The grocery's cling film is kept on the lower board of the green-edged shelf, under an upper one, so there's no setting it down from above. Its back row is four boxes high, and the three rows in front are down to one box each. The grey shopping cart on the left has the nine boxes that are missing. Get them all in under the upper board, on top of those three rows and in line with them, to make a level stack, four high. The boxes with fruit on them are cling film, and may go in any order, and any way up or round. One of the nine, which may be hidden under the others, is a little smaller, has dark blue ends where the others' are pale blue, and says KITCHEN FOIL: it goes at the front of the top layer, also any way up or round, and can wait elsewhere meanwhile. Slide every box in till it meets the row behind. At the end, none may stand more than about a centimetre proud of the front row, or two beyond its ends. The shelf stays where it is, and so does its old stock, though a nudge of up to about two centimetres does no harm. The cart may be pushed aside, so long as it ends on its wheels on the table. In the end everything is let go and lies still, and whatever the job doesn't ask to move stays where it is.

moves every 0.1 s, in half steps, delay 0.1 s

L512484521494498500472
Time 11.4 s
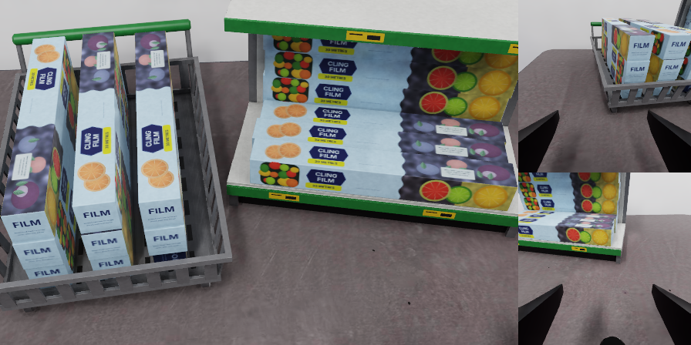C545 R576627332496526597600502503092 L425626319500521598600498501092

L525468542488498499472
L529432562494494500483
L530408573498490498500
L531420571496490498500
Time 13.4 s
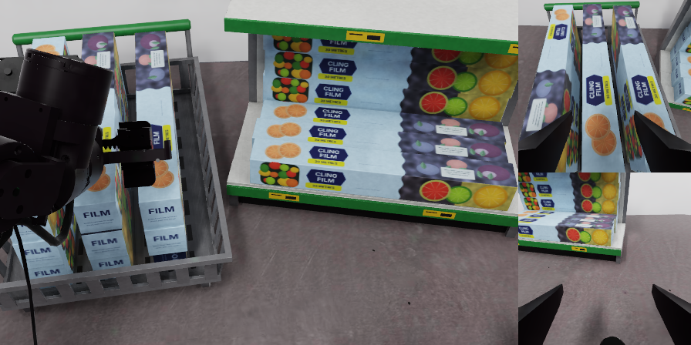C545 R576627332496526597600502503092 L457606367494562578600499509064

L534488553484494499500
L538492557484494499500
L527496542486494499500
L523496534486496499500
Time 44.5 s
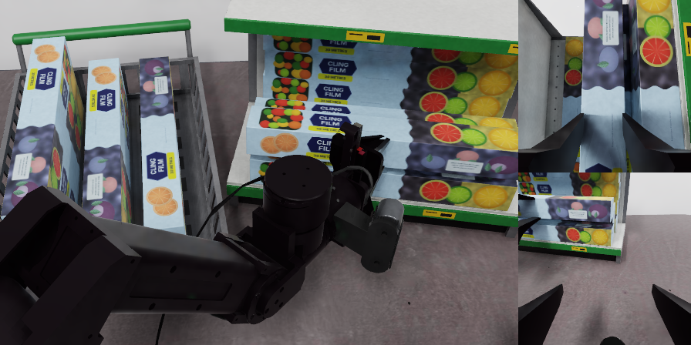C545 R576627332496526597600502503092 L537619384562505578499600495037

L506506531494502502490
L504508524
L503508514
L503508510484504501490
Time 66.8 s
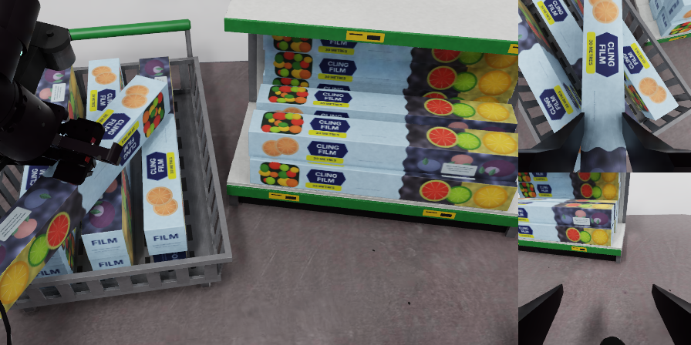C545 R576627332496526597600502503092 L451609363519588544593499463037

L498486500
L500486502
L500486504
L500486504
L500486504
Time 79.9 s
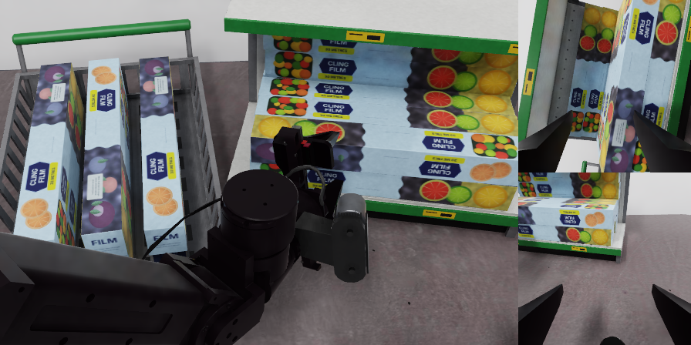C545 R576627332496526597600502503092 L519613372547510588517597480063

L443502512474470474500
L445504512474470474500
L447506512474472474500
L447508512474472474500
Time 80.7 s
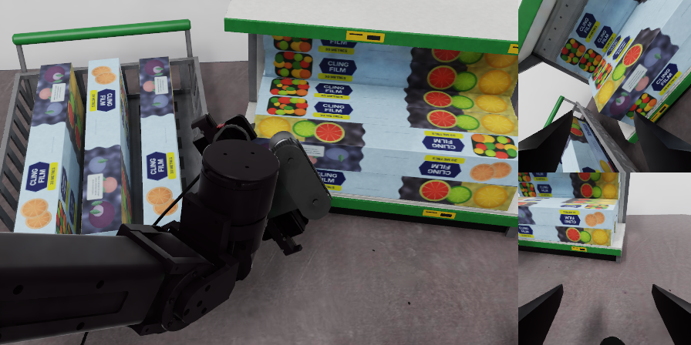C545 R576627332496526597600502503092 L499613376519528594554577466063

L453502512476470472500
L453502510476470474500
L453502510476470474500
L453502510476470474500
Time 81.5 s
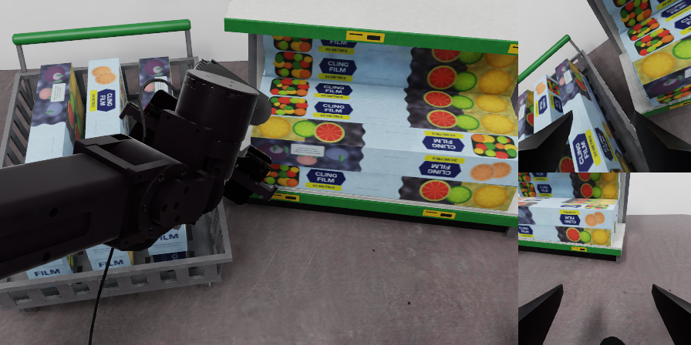C545 R576627332496526597600502503092 L482613381496552585587543477063

L466514503474472474500
L468512504474472474500
L472512504474472474500
L482512501481482484500
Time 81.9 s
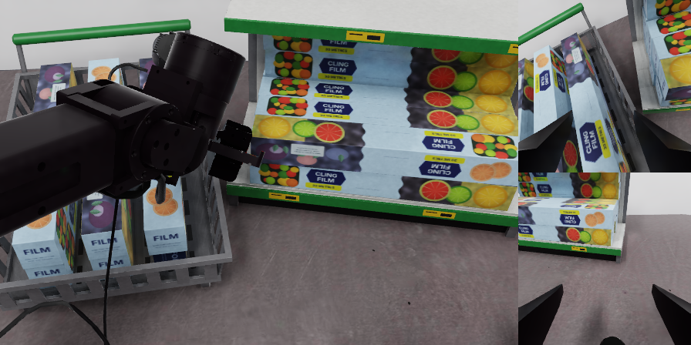C545 R576627332496526597600502503092 L476613382492565575596526488063

L484512499481482484500
L484510501481480483500
L490508499485484485500
L486510499483482485500
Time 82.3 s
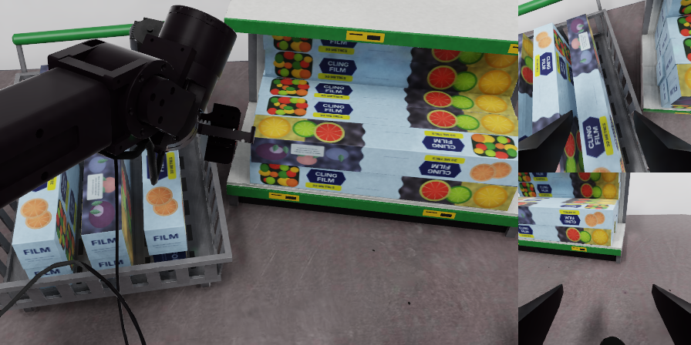C545 R576627332496526597600502503092 L473614382490573568599516497063

L486508501481478483500
L488508499483482485500
L484510497479480482500
L486510499478476478500
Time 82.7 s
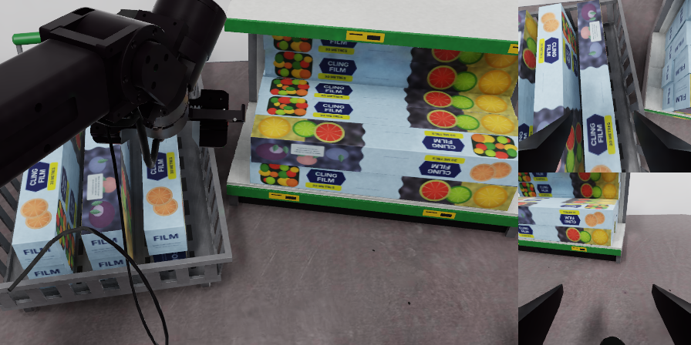C545 R576627332496526597600502503092 L471614383491580560600506507063

L488510497483482485500
L492512493488490495500
L498508496
L502506498
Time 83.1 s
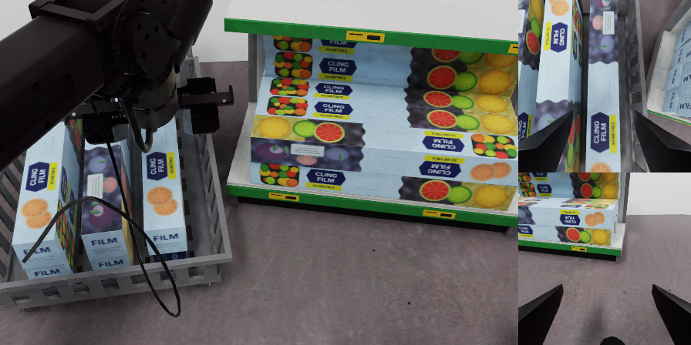C545 R576627332496526597600502503092 L469614383491584553599500516063

L502506498
L502506498
L502504498
hold
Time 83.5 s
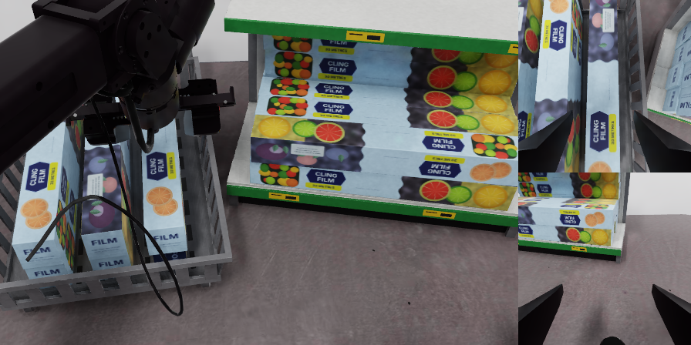C545 R576627332496526597600502503092 L469615383491585552599501516063

hold
hold
L496516520502502500500
L493530534
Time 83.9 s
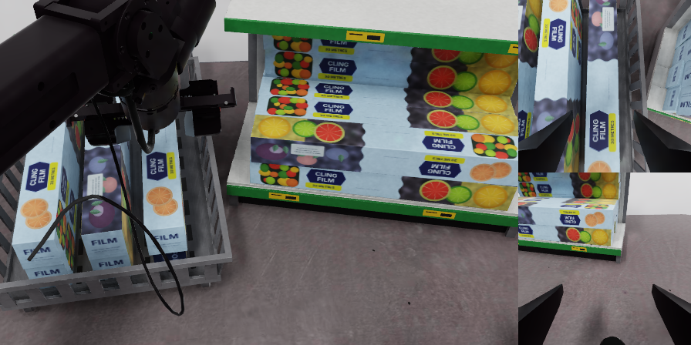C545 R576627332496526597600502503092 L470615383491585552599500516063

L495534540
L492518525
L496510522
L496508524
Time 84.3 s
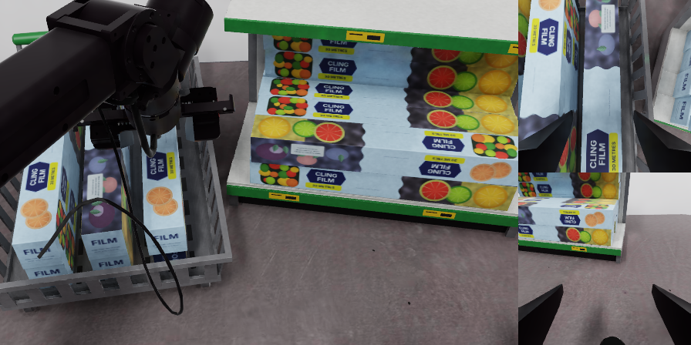C545 R576627332496526597600502503092 L469621388491585552599500516063

L496514522
L495514518
L495508518
L497508518
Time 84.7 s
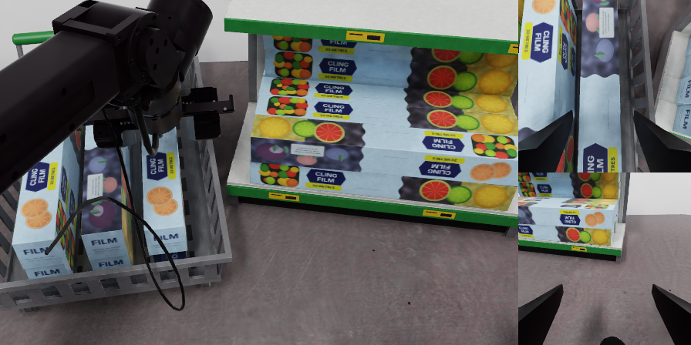C545 R576627332496526597600502503092 L469623391492585552599500515063

L497508516
L497510516
L497506512
L497502508
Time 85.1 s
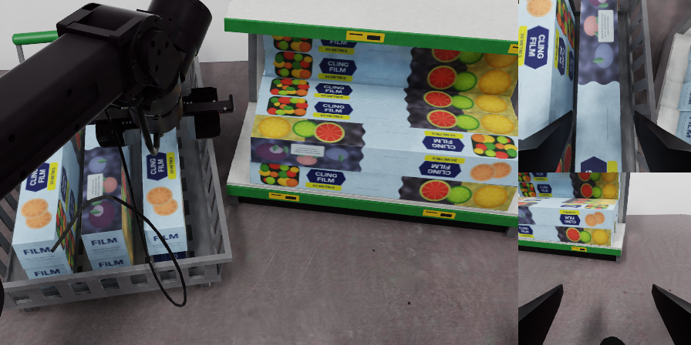C545 R576627332496526597600502503092 L468625393492585552599500515063

L498498506
L498498504
L498500504
hold
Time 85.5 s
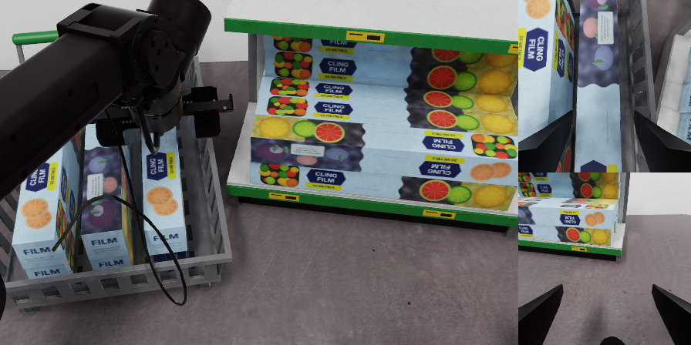C545 R576627332496526597600502503092 L468625394492585553599500515063

hold
hold
hold
L500500500500502498460
L500500500500502498460
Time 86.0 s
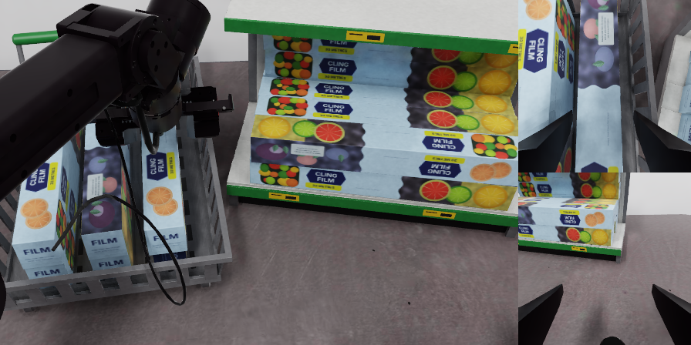C545 R576627332496526597600502503092 L468625394492584553599500515057

L498500500500500500460
L500498498502500500463
L500498498500500500464
L500496498500500500464
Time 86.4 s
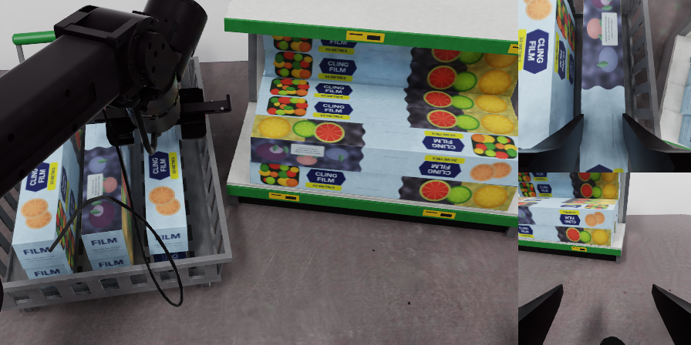C545 R576627332496526597600502503092 L468626394492584553599500515037

L500496498
L498494500
L498486500
L500480500
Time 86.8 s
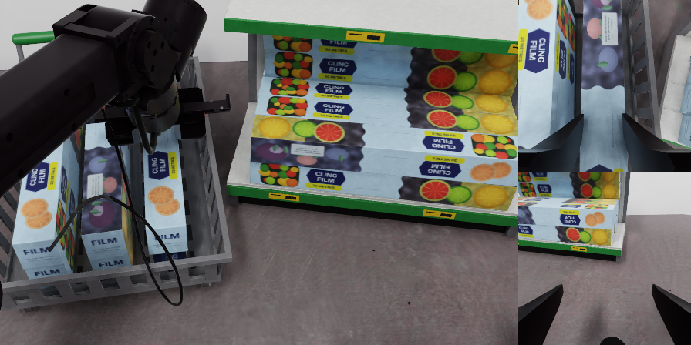C545 R576627332496526597600502503092 L468625394492585553599500514037

L502460498
L502444494
L503446482
L504456472
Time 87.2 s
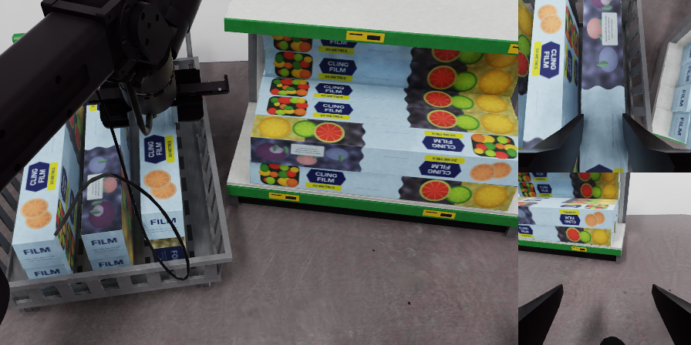C545 R576627332496526597600502503092 L468617393493585553599500514037

L504470474
L501468484
L498478494
L496486498
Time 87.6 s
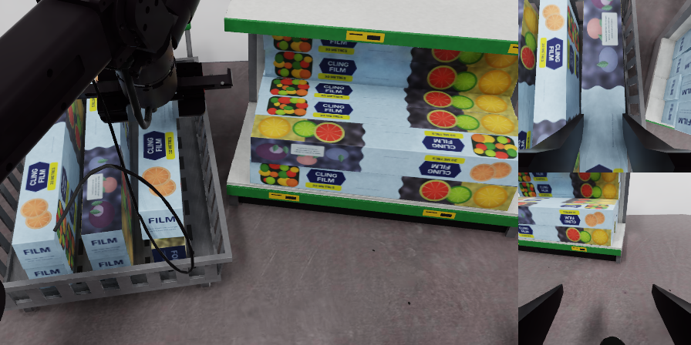C545 R576627332496526597600502503092 L469613389493585551599500513037

L498486502
L498486502
L498488502
L498488504
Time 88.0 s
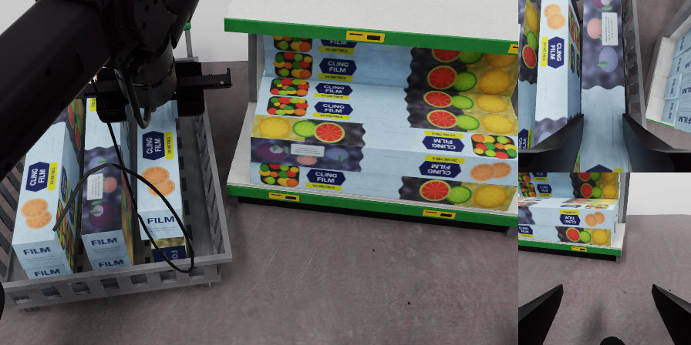C545 R576627332496526597600502503092 L469613389493585551599500514037

L500490504
L500492502
L500494502
hold
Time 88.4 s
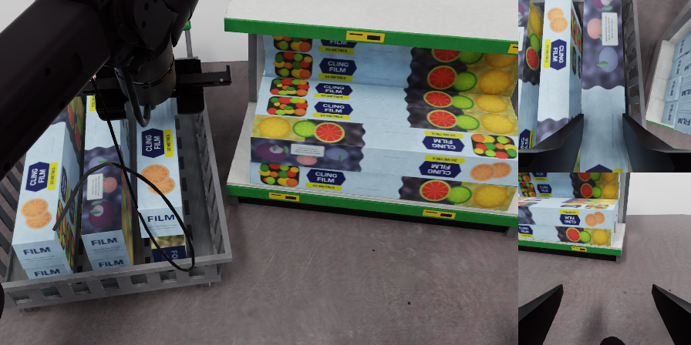C545 R576627332496526597600502503092 L468612389492585553599500514037

hold
hold
L516498481506512506490
L531494462511524515490
L546486453517534517490
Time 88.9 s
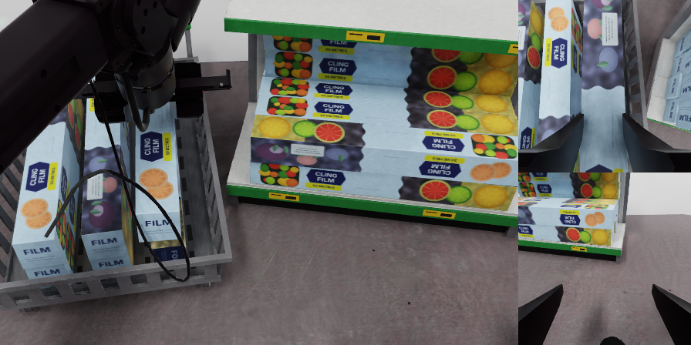C545 R576627332496526597600502503092 L469612386491584554599503511037

L549484458519538517490
L543486459518536521490
L541488459518536523490
L541490463518538523490
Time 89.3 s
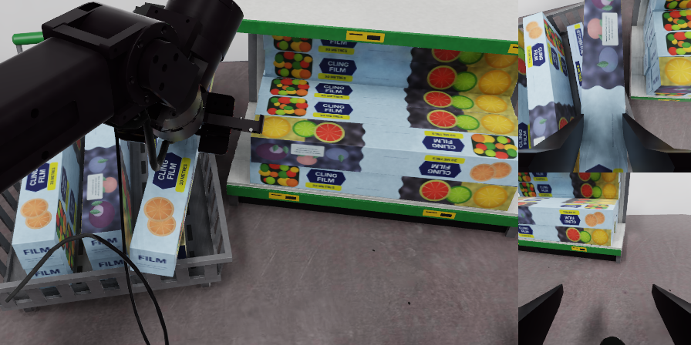C545 R576627332496526597600502503092 L478610377496577563598515489037

L545490465518540521490
L545492469518538521490
L546492471518538521490
L548494474518538521490
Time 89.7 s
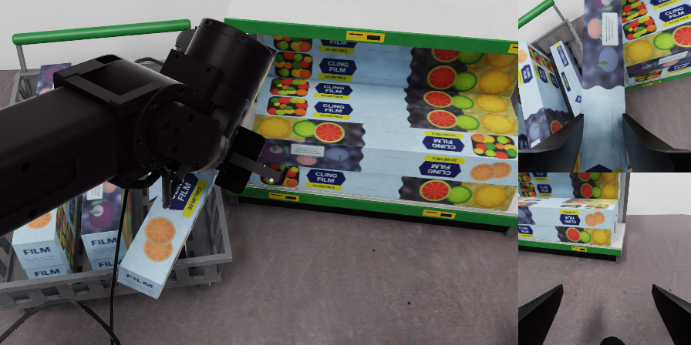C545 R576627332496526597600502503092 L486609370502570571590530468037

L548494476518538521490
L550494480519538519490
L549494484521538520490
L551492486521538520490
